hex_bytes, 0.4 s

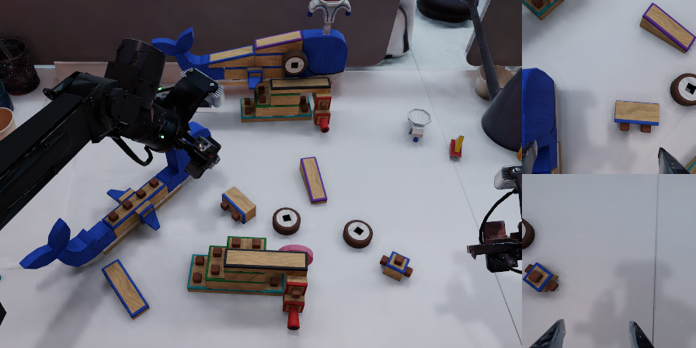R 341 539 332, -6 82 57, 100 0 10, 40. L -95 534 505, 42 79 45, 71 2 -70, 77. Camera 707, 1 77 64, 100 -1 0

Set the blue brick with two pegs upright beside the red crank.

8008008008008008008CC74D9B4A067B571D86E1F3
